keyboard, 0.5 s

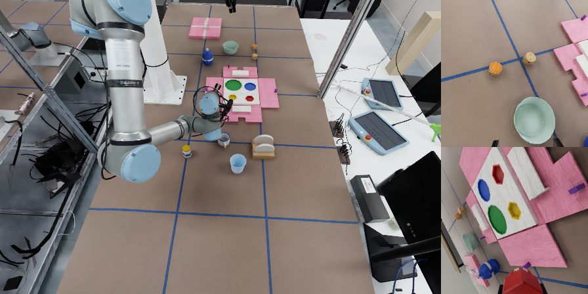R -33 827 899, 5 58 81, -46 74 -50, 41. L 88 771 1681, 22 88 -43, -42 -32 -85, 63. Camera 1004, 0 83 56, 100 0 0

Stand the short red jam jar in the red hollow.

R> d33 r56 w28 i24 q11 j4 x40 L> a20 r6 s143 k12 e4 l6 x1
